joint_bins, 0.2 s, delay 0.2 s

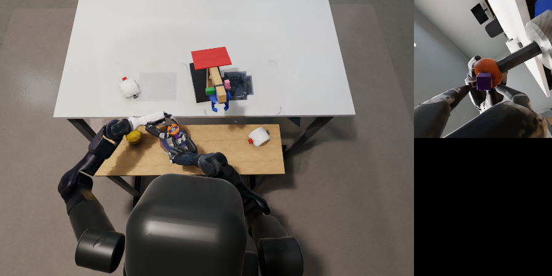R joints -27 -1 37 -14 136 -20 -67, 410 96 105, 82 55 12, -22 51 -83, 33, tips -1 87 169, 6 141 174, -6 102 117, -26 105 118, -44 107 116. L joints -37 41 -31 3 -11 11 -37, 434 107 102, -28 -81 -51, 94 -33 1, 46, tips -6 75 182, -5 141 187, 9 98 122, 27 101 123, 45 104 119. Camera 12 -37 1085, 37 1 -93, 4 -100 0

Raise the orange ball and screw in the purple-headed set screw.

131 126 129 120 125 123 124 111 128 128 128 128 128 128 128 128 128 128 128 128 128 128 128 128 128 128 128 128 128 128 135 128 127 128 128 128 128 128 128 128 128 128 128 128 128 128
